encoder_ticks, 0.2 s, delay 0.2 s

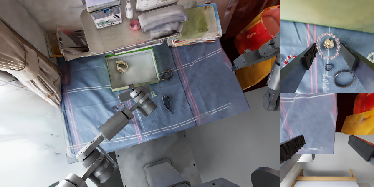R joints 121 -60 -71 -103 9 140 -9, 415 -528 201, 0 -1 -100, 3 -100 1, 96. L joints 46 110 -40 -35 -9 81 -68, 459 32 21, 17 1 -99, 7 -100 0, 50. Camera 225 65 1198, 19 -6 -98, -27 -96 0
3425,1360,1239,877,2152,3646,1946,96,2575,3304,1596,1655,1940,2975,1275,50

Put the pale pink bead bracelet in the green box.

3425,1360,1239,877,2152,3646,1946,96,2573,3299,1592,1615,1941,3012,1274,7
